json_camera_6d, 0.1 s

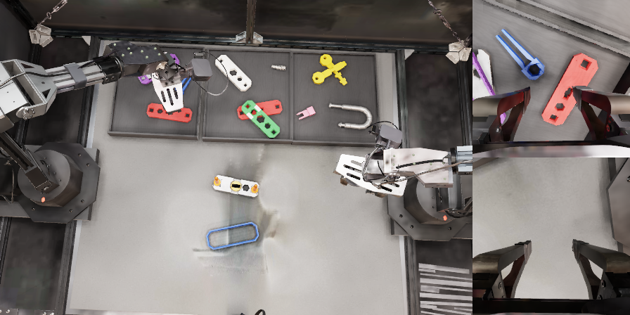R 284 66 971, -1 24 97, 93 35 -8, 49. L -172 -157 1079, -1 24 97, 29 93 -22, 49. Camera 1061, 0 -23 -97
{"right": {"position": [0.284, 0.066, 0.971], "rotation": [0.363, -0.904, 0.227, 0.932, 0.354, -0.081], "gripper": 0.049}, "left": {"position": [-0.172, -0.157, 1.079], "rotation": [0.956, -0.283, 0.077, 0.293, 0.930, -0.223], "gripper": 0.049}}

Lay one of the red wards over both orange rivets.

{"right": {"position": [0.284, 0.066, 0.971], "rotation": [0.362, -0.904, 0.227, 0.932, 0.354, -0.079], "gripper": 0.049}, "left": {"position": [-0.177, -0.143, 1.076], "rotation": [0.993, -0.111, 0.037, 0.117, 0.965, -0.234], "gripper": 0.050}}
